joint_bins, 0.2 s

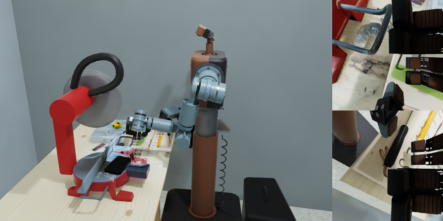R joints 93 -76 10 88 -95 -45 -78, 239 -60 47, -1 6 -100, -98 -19 0, 47, tips -74 -71 110, -82 -128 117, -59 -139 115, -14 -81 62, 6 -92 53. L joints -101 -100 -95 91 -42 -81 -96, 389 124 53, -9 50 -86, 65 -63 -43, 21, tips -72 82 101, -70 110 106, -48 123 106, -12 83 62, 8 92 53. Camera -7 1768 850, 13 -93 -34, -99 -14 0

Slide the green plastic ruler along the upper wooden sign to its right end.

129 128 128 126 128 128 130 82 128 128 128 128 128 128 128 128 128 128 128 128 128 128 128 128 128 128 127 128 129 129 38 128 128 128 128 128 128 128 128 128 128 128 128 128 128 128
